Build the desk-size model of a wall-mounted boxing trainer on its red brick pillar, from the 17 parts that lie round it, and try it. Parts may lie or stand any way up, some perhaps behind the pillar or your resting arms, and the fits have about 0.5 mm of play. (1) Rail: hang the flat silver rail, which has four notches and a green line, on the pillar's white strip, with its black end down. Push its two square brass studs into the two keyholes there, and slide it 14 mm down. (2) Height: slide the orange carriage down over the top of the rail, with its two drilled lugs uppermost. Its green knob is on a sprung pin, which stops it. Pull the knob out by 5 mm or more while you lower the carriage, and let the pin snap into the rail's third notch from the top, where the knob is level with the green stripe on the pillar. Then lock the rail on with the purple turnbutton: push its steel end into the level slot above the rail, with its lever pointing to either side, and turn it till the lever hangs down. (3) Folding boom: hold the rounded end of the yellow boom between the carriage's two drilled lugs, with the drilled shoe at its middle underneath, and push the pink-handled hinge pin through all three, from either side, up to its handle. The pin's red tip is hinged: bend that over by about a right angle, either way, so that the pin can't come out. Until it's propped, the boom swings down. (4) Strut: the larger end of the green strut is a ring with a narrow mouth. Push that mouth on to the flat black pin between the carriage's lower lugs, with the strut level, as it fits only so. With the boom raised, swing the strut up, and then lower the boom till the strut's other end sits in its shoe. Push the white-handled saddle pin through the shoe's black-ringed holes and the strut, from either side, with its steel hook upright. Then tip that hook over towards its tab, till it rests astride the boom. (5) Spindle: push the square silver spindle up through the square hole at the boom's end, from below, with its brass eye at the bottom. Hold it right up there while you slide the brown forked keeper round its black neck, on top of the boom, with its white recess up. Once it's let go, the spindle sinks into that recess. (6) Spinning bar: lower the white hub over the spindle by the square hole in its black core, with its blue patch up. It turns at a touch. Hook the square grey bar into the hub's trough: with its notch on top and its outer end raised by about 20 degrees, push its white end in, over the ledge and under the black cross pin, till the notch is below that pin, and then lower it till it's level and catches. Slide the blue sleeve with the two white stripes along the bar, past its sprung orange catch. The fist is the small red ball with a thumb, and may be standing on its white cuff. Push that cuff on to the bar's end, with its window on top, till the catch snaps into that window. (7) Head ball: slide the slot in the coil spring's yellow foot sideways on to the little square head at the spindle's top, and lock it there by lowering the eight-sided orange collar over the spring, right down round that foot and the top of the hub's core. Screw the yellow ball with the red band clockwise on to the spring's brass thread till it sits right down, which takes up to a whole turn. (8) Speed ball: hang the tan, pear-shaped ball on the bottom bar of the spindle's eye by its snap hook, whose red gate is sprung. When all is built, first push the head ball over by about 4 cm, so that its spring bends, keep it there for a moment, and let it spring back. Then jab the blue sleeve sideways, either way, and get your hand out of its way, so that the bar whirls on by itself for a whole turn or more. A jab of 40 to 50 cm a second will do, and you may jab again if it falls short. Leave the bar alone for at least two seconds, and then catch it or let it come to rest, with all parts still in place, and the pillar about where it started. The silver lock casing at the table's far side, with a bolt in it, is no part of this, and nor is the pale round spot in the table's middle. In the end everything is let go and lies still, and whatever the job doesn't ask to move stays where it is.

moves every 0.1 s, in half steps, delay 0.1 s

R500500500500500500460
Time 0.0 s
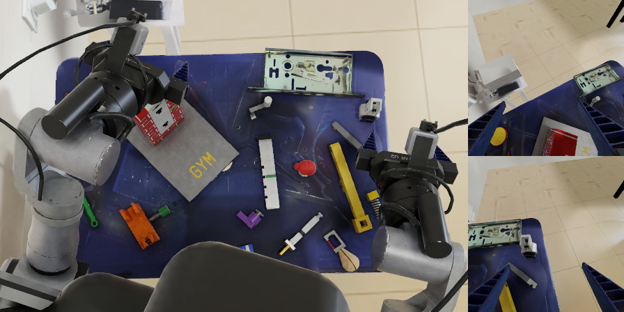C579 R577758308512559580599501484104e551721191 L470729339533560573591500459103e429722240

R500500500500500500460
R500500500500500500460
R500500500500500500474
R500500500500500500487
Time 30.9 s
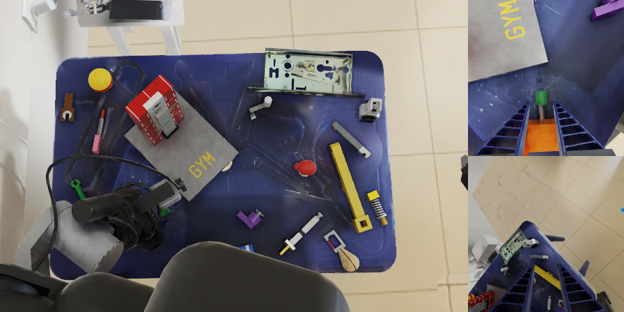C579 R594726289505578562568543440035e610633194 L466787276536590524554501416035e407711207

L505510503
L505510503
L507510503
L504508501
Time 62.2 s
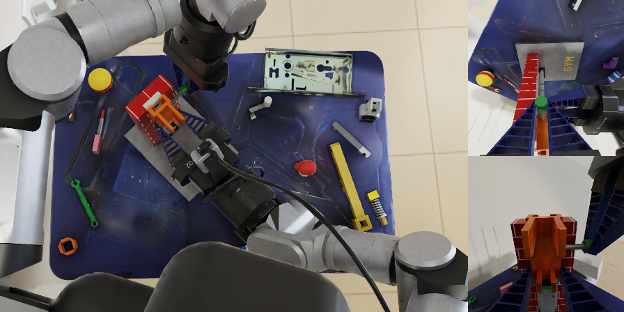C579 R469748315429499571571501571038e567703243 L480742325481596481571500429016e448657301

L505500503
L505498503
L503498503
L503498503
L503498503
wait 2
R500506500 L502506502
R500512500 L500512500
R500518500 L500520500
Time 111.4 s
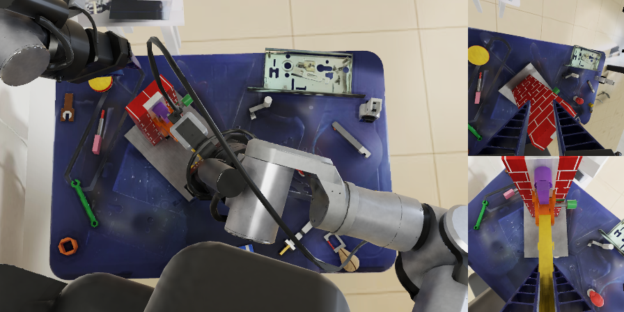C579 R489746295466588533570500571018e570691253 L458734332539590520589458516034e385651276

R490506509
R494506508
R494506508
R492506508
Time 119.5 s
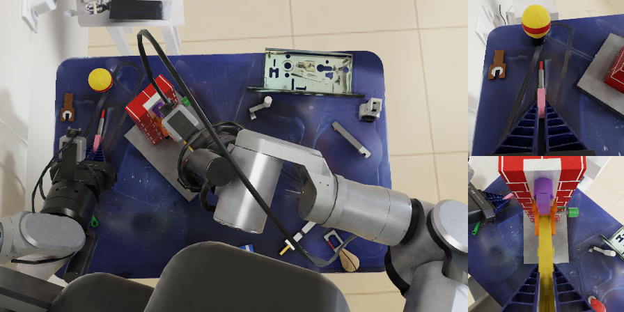C579 R485747299466588533570500571018e566691255 L432788311509562578599499490010e386690258

L513448485502508502491
L527434465505516503491
L535450447504522501491
L538466444504524501491
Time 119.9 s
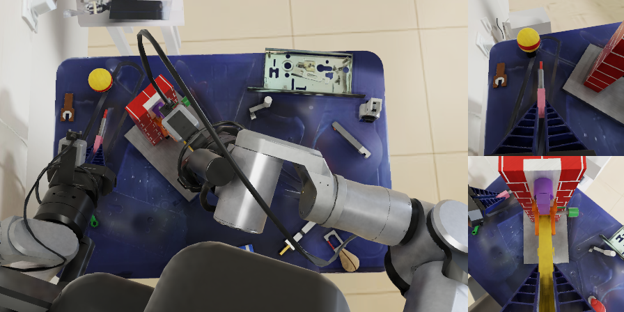C579 R485747299466588533570500571018e566691255 L436777307514559579598501481010e382685258

L534470443503522503491
L521482465502514502491
L528476461502520502491
L547460444502534502491
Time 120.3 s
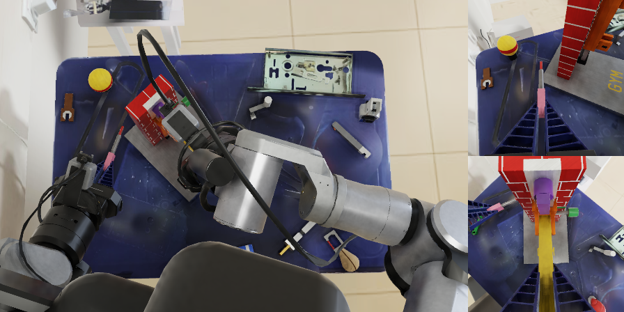C579 R485747299466588533570500571018e566691255 L443771298526556578594504467010e380682256

L552452441500538498491
L545448453499536496491e479448497
L530436481501538494491e477418505
L515428501500536492491
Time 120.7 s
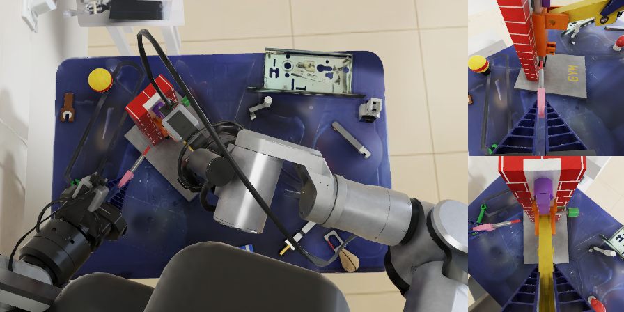C579 R485747299466588533570500571018e566691255 L453760288548555569581502442010e377674256

L510450518501522496491
L512480518502508498491
L512488516
L507492513500504500491
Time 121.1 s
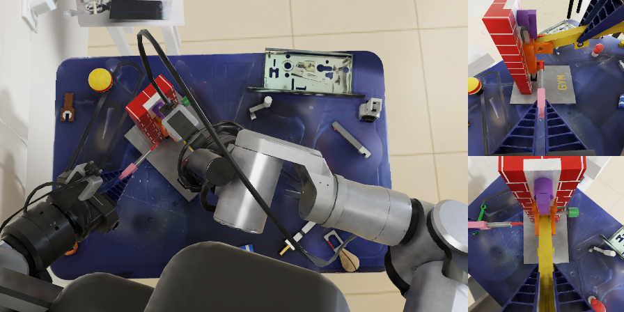C579 R485747299466588533570500571018e566691255 L456752291558553562573500432010e375661259

L507492511
L505494511
L506494509
L506494509502502500491
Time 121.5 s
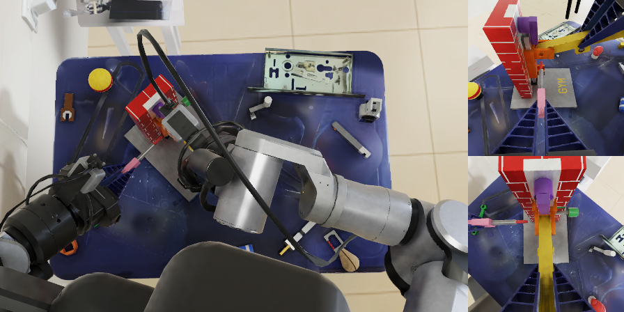C579 R485747299466588533570500571018e566691255 L457751293559553561572500430010e375660260

L506494509
L501496506
hold
hold
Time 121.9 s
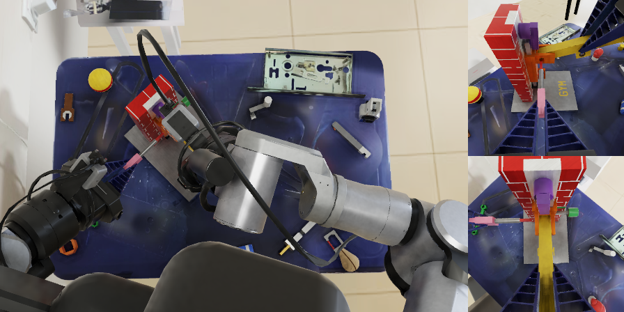C579 R485747299466588533570500571018e566691255 L458750295560552561571500430010e375660260

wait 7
R500498500
R502498500
hold
hold
hold
hold
L502502502
L505502503
L505502503
hold
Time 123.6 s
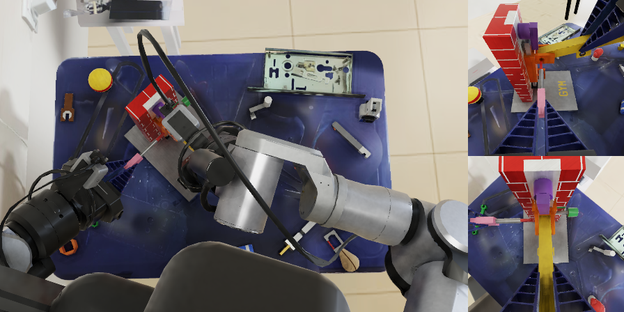C579 R486747298466588533570500571018e567691255 L458750295560552561571500430010e375660260

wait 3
L502500502
L503500503
L505500503
L505500503
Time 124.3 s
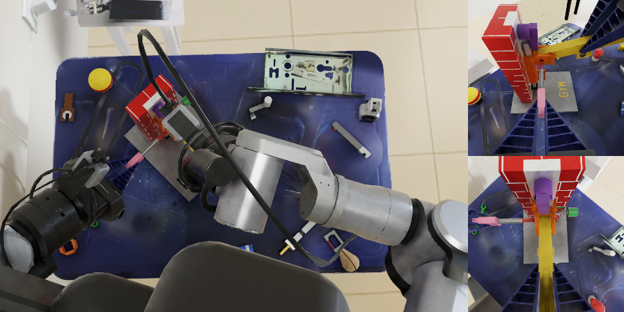C579 R486747298466588533570500571018e567691255 L459750295560552561571500430010e375660260

L505500503
L505500505
L503500505
L503498503
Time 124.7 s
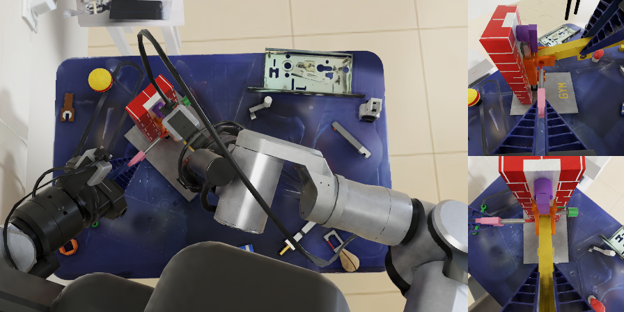C579 R486747298466588533570500571018e567691255 L460750296560552561571500430010e376661261

L503500503
L503500503
hold
hold
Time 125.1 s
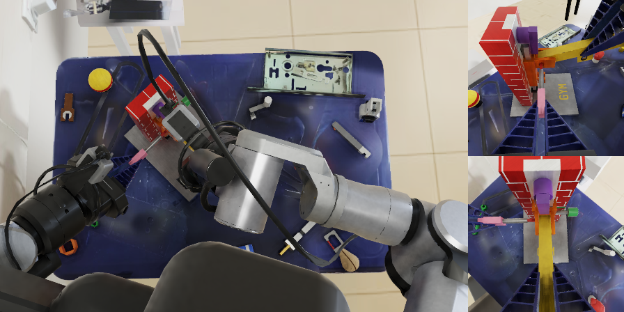C579 R486747298466588533570500571018e567691255 L460750297560552561571500430010e376661261

hold
L502500502
L505500503
L505500505
L508500506
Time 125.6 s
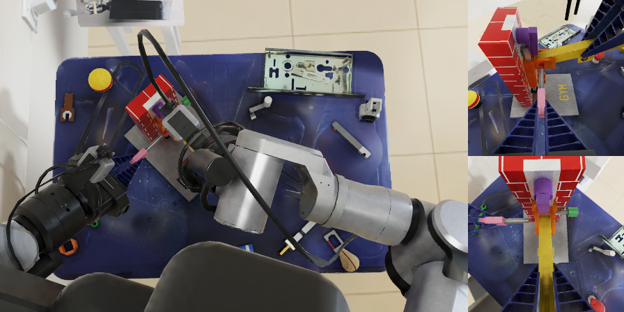C579 R486747298466588533570500571018e567691255 L461750297560552561571500430010e376661261

L505500505
L505498505
L506500507
L505500505
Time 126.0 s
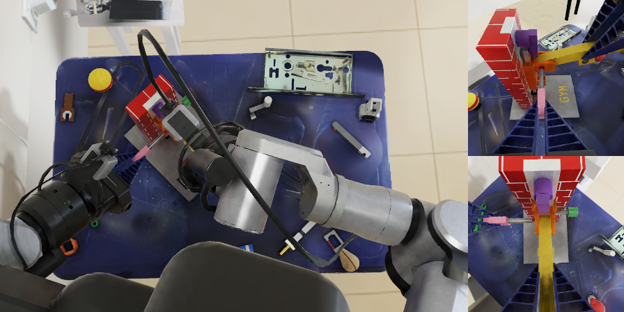C579 R486747298466588533570500571018e567691255 L462750298560552561571500430010e376662262

L505500503
L505500505
L505498505
L505498505
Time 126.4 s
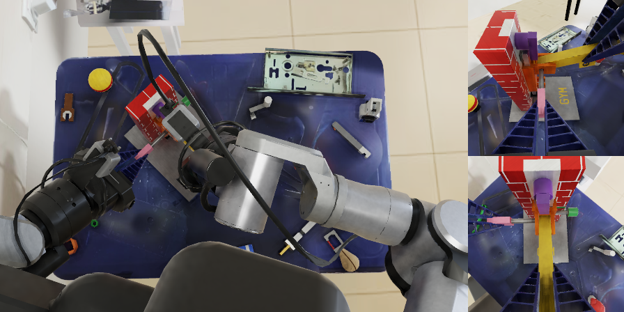C579 R486747298466588533570500571018e567691255 L463750299560552561571500430010e377663262

L505500505
L505500505
L503500503
L505500505
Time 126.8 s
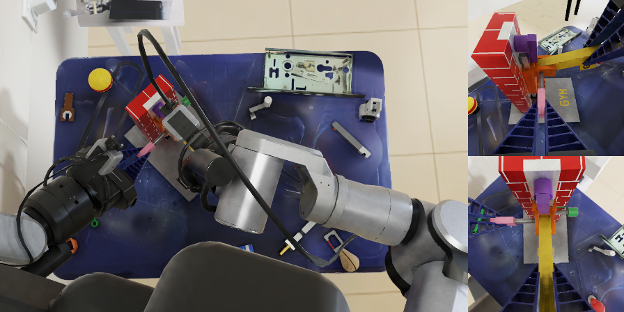C579 R486747298466588533570500571018e567691255 L464750300560552561571500430010e377663263

L508500508
L508500508
L508500508
L505500505
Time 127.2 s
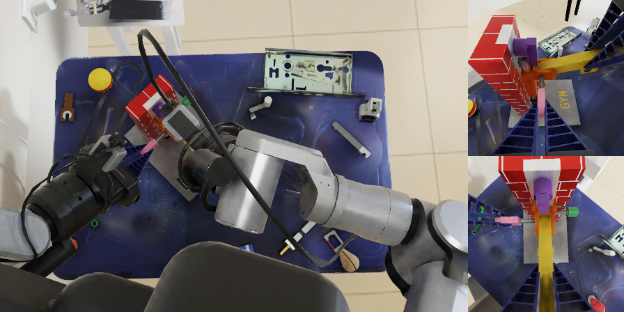C579 R486747298466588533570500571018e567691255 L465750301560552561571500430010e378664264

L505498505
L508500506
L505500505
L506500507
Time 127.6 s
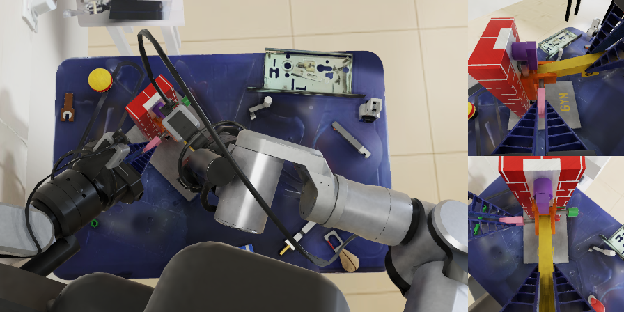C579 R486747298466588533570500571018e567691255 L466750303560552561571500430010e378665265

L508500508
L508498508
L508498508
L505500505
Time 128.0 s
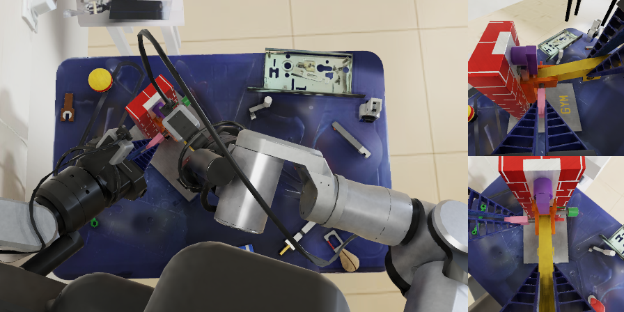C579 R486747298466588533570500571018e567691255 L468750304560553561571500430010e379665265

L505500505
L508500506
L505498505
L503498503
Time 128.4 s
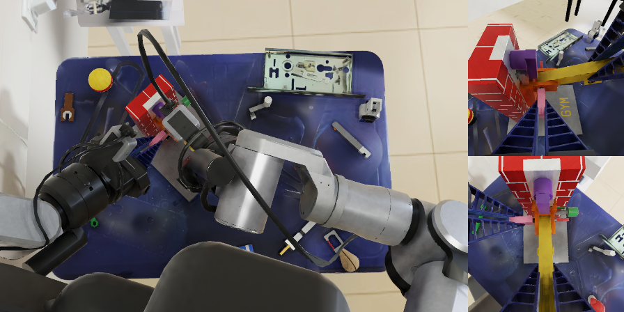C579 R486747298466588533570500571018e567691255 L469750305560552561571500430010e379666266

L503500505
L505500505
L505500505
L502498502
